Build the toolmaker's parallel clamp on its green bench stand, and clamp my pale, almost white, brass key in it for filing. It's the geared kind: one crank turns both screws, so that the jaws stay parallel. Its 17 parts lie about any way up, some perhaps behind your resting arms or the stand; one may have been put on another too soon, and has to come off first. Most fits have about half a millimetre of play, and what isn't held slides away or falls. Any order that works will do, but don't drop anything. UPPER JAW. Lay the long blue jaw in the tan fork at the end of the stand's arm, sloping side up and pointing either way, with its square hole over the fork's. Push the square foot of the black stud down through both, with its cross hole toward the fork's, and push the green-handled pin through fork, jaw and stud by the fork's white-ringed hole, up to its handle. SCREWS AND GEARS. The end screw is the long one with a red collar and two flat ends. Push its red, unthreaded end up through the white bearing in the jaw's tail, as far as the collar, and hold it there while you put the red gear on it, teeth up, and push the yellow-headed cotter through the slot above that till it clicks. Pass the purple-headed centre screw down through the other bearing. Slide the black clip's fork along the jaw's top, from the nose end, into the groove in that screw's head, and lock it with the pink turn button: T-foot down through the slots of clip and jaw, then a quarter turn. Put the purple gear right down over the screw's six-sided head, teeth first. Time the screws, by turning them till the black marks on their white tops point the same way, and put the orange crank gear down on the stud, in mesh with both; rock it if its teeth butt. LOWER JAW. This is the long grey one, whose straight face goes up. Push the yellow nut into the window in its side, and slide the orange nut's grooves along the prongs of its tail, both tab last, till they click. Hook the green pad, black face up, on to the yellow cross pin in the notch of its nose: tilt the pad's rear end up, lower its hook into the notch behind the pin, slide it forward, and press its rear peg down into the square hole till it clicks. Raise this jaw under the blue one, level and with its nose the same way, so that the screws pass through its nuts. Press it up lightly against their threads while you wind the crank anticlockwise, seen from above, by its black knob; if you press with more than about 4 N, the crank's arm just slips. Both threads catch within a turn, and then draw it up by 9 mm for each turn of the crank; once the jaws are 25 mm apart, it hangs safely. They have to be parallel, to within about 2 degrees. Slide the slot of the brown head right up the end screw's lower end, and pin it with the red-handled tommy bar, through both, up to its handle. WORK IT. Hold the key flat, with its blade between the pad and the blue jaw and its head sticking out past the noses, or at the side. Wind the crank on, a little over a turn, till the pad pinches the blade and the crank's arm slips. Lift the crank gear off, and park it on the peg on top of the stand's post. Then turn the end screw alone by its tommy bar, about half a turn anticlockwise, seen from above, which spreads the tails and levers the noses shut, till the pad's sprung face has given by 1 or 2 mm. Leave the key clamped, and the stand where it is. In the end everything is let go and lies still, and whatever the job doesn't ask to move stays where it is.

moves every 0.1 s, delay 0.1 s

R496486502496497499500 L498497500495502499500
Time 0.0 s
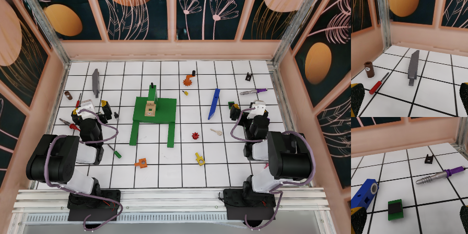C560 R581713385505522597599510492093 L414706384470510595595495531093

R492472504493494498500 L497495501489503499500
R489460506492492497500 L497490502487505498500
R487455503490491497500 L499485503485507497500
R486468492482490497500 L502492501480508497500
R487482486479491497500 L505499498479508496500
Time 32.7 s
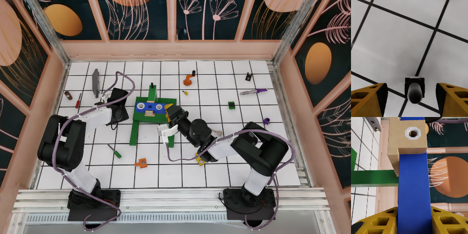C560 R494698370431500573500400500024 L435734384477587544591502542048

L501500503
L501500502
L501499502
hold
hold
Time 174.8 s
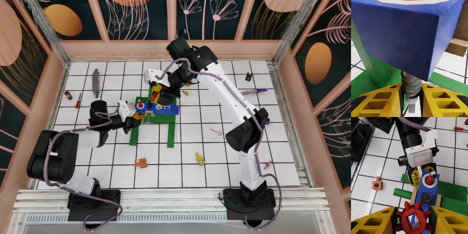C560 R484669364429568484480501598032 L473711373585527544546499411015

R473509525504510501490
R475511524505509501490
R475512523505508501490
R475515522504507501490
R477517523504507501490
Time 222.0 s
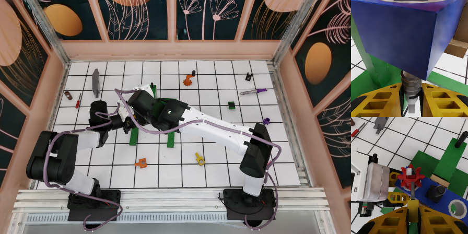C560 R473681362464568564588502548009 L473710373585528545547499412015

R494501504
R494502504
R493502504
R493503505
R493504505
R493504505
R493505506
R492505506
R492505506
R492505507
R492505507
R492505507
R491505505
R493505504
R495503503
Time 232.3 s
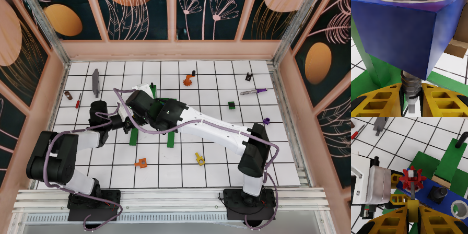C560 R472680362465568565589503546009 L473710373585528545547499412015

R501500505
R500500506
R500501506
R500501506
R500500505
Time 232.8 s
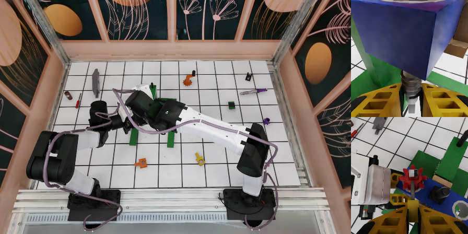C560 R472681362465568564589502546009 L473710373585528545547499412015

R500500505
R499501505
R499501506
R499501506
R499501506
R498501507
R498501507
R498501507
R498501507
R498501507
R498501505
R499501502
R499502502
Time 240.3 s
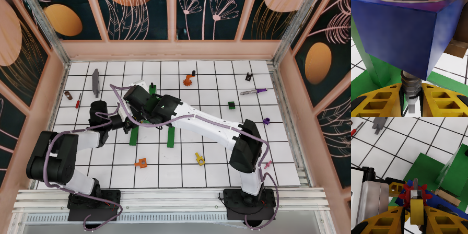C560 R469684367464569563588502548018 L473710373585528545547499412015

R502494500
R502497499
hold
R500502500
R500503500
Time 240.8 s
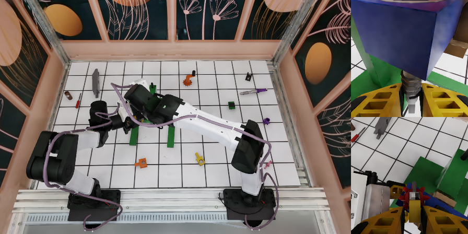C560 R469682367463568564588503548018 L473710373585528545547499412015

R500503500
R500502500
R500502500
hold
hold
hold
R500502500
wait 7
R499502499
L500501500500500500515
L501502500500500500515
L501502500500500500512
L499507500497499501500
L499511499495498501500
L498513499493498502500
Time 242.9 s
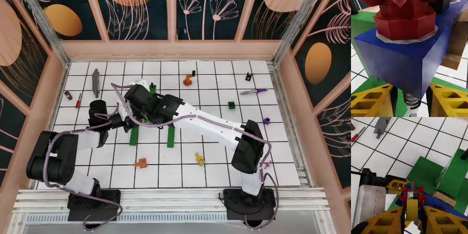C560 R470682367463568564588503548018 L473707373586523545546504411029

L498513499493498502500
L498513499494498502500
L498512499494498502500
L498510500495498502500
L498509500496498501500
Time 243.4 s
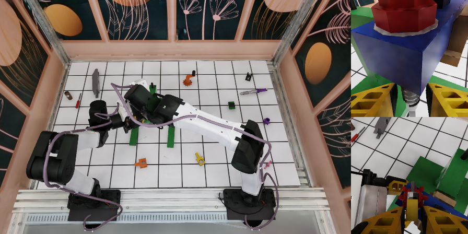C560 R470682367463568564588503548018 L473709373586525545546502411029

L499506501
L500504501
L500504500
L500503500
L500502499
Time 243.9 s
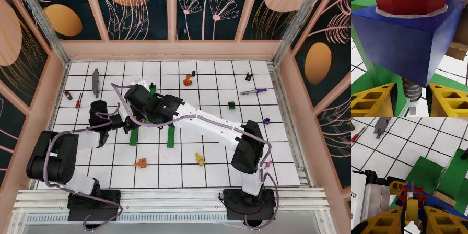C560 R470682367463568564588503548018 L473710373585527546547500412029

hold
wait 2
R512493497498502500500 L496499498
R524485493497504501500 L493498497
R533480491496505501500 L490497496
R543479497494508502500 L490497494
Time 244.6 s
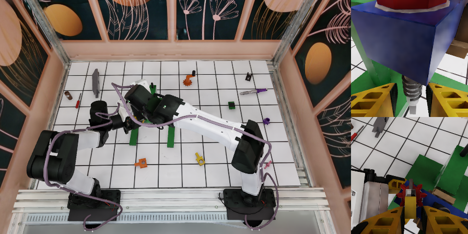C560 R471682367464569563589503546018 L473711373585527546547500412029

R550480507493511504500 L488494492500501500500
R554488515492513503500 L489492490
R553498517491514502500 L489490489
R548503516491513502500 L490492489
R545504515491512502500 L490493489
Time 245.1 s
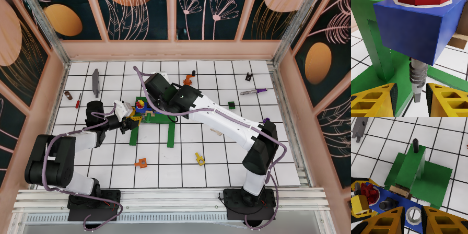C560 R487679373472573563594510531018 L469710373584528547549499413029

R544503516491512503500 L490493489501503500500
R544501516492513503500 L490492488
R544501515492513504500 L490492488
R544502514492513504500 L484484487498502503500
R544503513492513504500 L478477485496502506500
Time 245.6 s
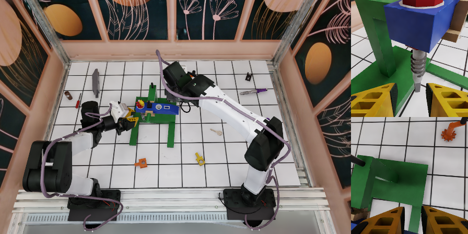C560 R503683384481578559598515512018 L465709371583530547549499413029

R543503513492513504500 L474468485495501508500
R542505512493514504500 L474464485493501506500
R542507512492514504500 L475470479489499504500
R542510512492514504500 L477474475486498503500
R542512512492514504500 L478472475486497500500
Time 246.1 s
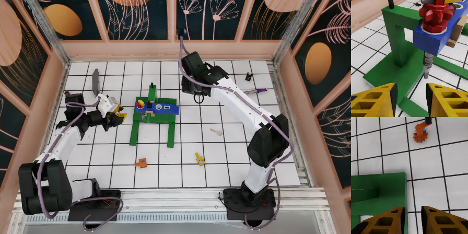C560 R519686394488582556597520491018 L454698369577540549553500415029

R541515512491514504500 L478467477488496499500
R539519511491513504500 L477466479488495498500
R539522511490513504500 L478465481489494496500
R539523511490513505500 L479463482490493495500
R539523511491514505500 L479464484491493493500
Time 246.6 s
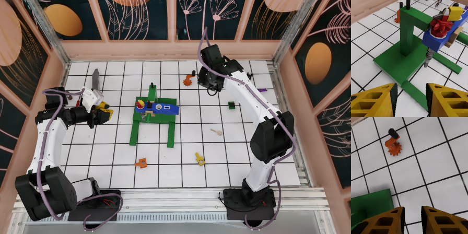C560 R536689402494584553592526470018 L443687366571548551562490422029

R539522510491514505500 L479465487491493492500
R538521510492514506500 L479466490492493490500
R538521510492514506500 L479466492492493489500
R538519510493514506500 L489474491495496490500
R537518511495514507500 L499481490497499491500
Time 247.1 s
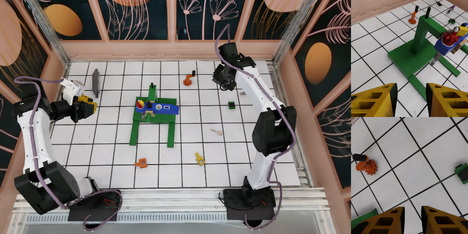C560 R553697408499588547582528450018 L431676367566551556571481433029

R537515512496514507500 L507488489499501493500
R537514513497514507500 L506488492500501494500
R537514515498514507500 L505487494501501494500
R537512517499514508500 L505487494502501495500
R537509518501514508500 L503488495502501496500
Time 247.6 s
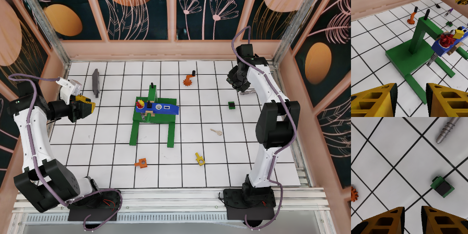C560 R571706412502592539568528432018 L431675365568550554571476434029

R538507520502514508500 L502490497502500498500
R537507519503513507500 L501493498
R538508519503513507500 L501496498
R538510518503513507500 L501497499
R538510518503514507500 L500498499
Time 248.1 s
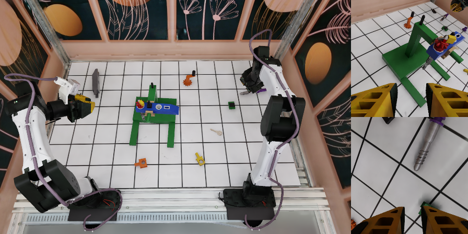C560 R588713416503593537551530419018 L432673364569547555570474433029

R539510517504514507500
R539510516504513507500
R537509515504512506500
R526504514504509505500
R521503513504507504500
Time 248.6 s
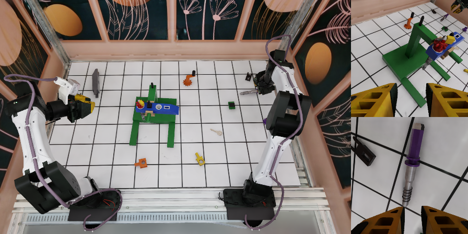C560 R604720418503593536532533411018 L432672364569547555570475433029

R518502512504506504500
R518502512504506504500
R518502510504505503500
R517501509503505503500
R513499509503504502500
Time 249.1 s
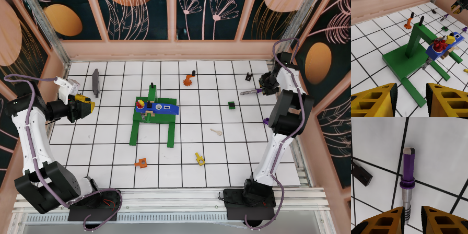C560 R611723419503593537523535409018 L432672364569547555570475433029

R511499509503503502500
R510499508503502502500
R511500508503502502500
R512500508503503502500
R509498507503502501500
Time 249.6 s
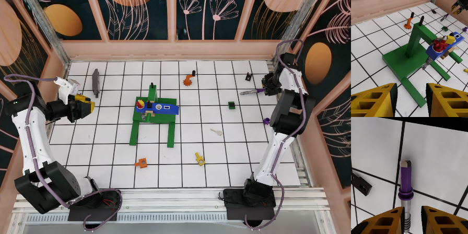C560 R615725420503593537519536409018 L432672364569547555570475433029

R506496507503501501500
R504495507503500501500
R504495507503500501500
R504495507503500501500
R504495507
R504497505
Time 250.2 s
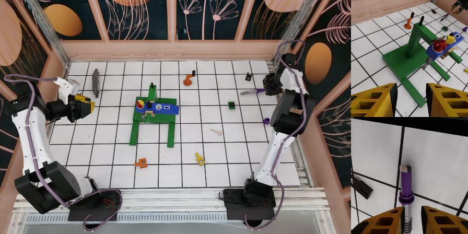C560 R616725421503593538518537409018 L432672364569547555570475433029

R502499503
hold
hold
hold
hold
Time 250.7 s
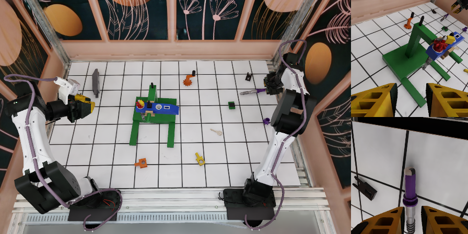C560 R617724422502592539517538409018 L432672364569547555570475433029

hold
R496508505500499499515
R493516509500499499515
R491521511500499499508
R492516508
R492512507
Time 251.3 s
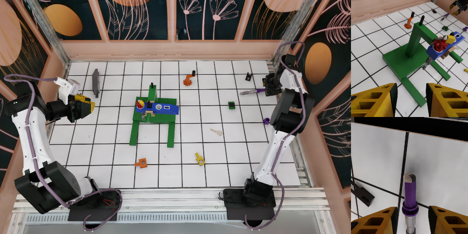C560 R617729423502592539517538409032 L432673364569547555570475433029

R493509507
R495511507
R494512505
R494510505
R494508505
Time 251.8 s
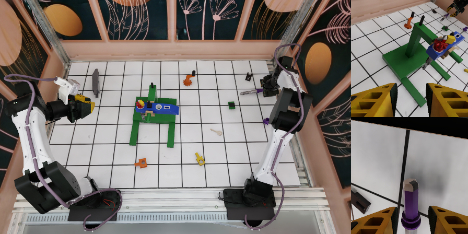C560 R616733425502592539517539409032 L432673364569547555570475433029

R494507506
R494507505
R494507505
R494505504
R495503503
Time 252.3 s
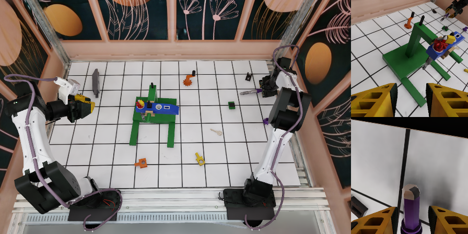C560 R616736427502592540517539410032 L432673364569547555570475433029

R494501502
R494501502
R494501501
R494501501
R495501501
R498501500
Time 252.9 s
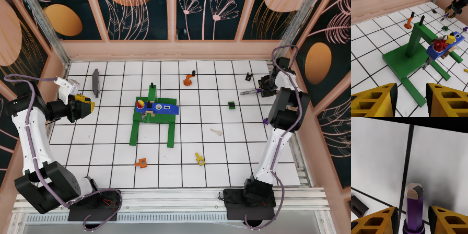C560 R615736427501592540518539410032 L432673364569547555570475433029

hold
R503501499
R503501499
R503501499
R502501499
R502500499
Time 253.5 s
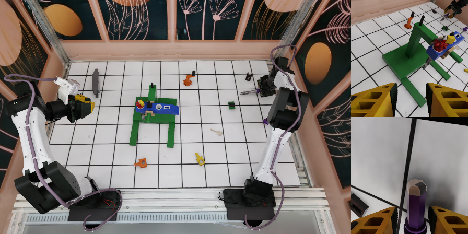C560 R614736427502592540518539410032 L432673364569547555570475433029

hold
hold
R501500499500500500468
R501500499500500500468
R500500499500500500486
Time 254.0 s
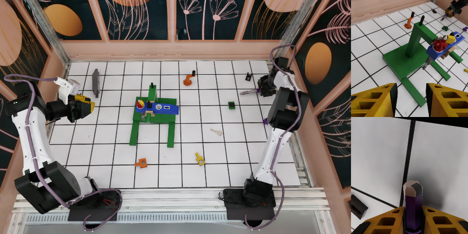C560 R614736427502592540518539410015 L432673364569547555570475433029

R500500499500500501486
R500500499500500501486
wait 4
R497478499500499500490
R495456499
R480443498503495496490
R464435497506491491490
R447436491508487488490
R439437489509484485490
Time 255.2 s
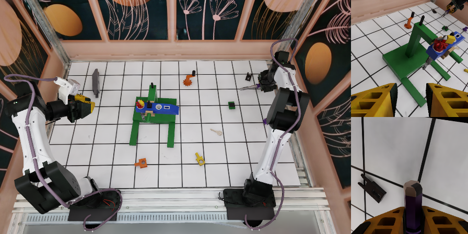C560 R609725428504590543523541411015 L432673364569547555570475433029

R442442488511484483490
R450445491514485482490
R454447490516486481490
R454445491517486481490
R453443490519486481490
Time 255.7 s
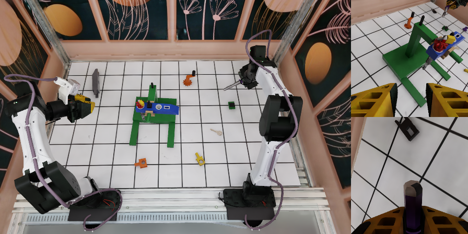C560 R583709423508585552548542423015 L432673364569547555570475433029

R453442489521486481490
R454443486522487482490
R455443485522488482490
R461446487521489484490
R467450488521491486490
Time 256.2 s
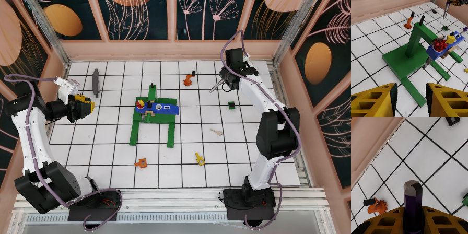C560 R559695416510573568571543444015 L432673364569547555570475433029

R474455488519492488490
R475457486519493488490
R473455485519493489490
R472454485520493490490
R472453484520493490490
